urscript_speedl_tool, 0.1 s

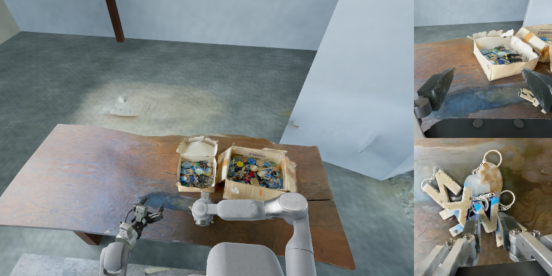R 18 1172 492, 3 95 31, 100 -1 -7, 26. L -216 988 493, 33 26 91, 94 0 -34, 88. Camera 1188, 2 74 67, 100 -3 0

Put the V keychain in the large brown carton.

speedl(in_tool([0.003, -0.003, -0.007, 0.00, 0.00, 0.00]), a=5) # right
rq_move(255) # right
speedl(in_tool([0.000, 0.000, 0.000, 0.00, 0.00, 0.00]), a=5) # left
rq_move(0) # left
